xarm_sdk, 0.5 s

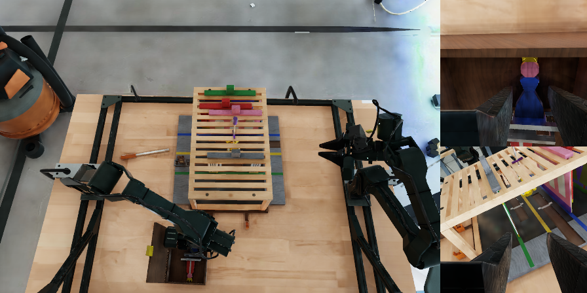R 72 -291 214, 18 91 -37, 90 -30 -31, 30. L -191 96 29, -12 10 -99, -5 -99 -10, 29. Camera -297 12 1047, 41 1 -91, 2 -100 0
right.set_servo_cartesian([72.3, -291.0, 214.2, -140.7, -61.2, 36.0])
right.set_gripper_position(320)
left.set_servo_cartesian([-190.6, 95.7, 29.4, -174.5, 6.9, -2.4])
left.set_gripper_position(313)

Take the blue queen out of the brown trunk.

right.set_servo_cartesian([72.3, -291.0, 214.2, -140.6, -61.2, 36.0])
left.set_servo_cartesian([-190.7, 95.7, 26.4, -174.5, 6.9, -2.9])
left.set_gripper_position(104)
